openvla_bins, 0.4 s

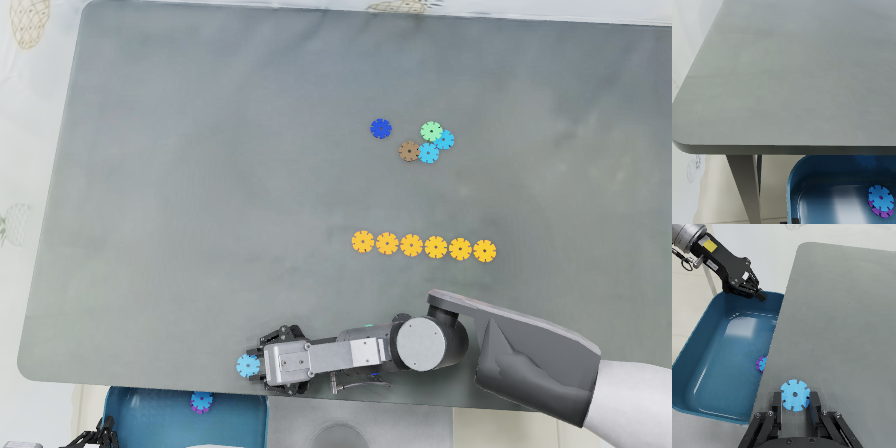R -105 190 821, -83 22 51, -11 -97 23, 26. L -332 288 872, 9 -55 83, 100 3 -9, 3. Camera 854, -1 -25 -97

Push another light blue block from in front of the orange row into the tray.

107 134 127 128 119 86 93 128 128 128 128 128 128 0
